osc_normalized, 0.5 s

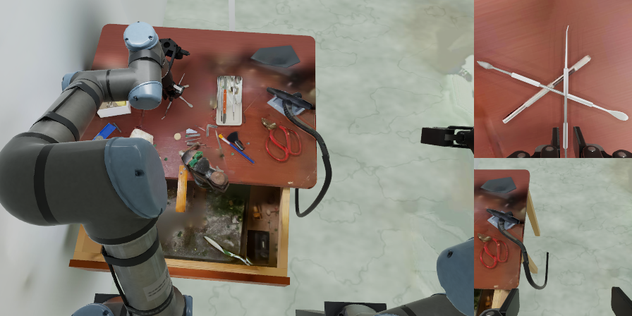R 368 -371 425, 49 0 -87, -1 -100 -1, 88. L 667 245 42, 9 -3 -100, -32 -95 0, 17. Camera 74 8 1012, 37 1 -93, 3 -100 0

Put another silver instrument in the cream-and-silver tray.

[0.000, 0.000, 0.000, 0.000, 0.000, 0.000, -1.00, 0.014, -0.006, -0.085, 0.000, 0.000, 0.000, 0.61]
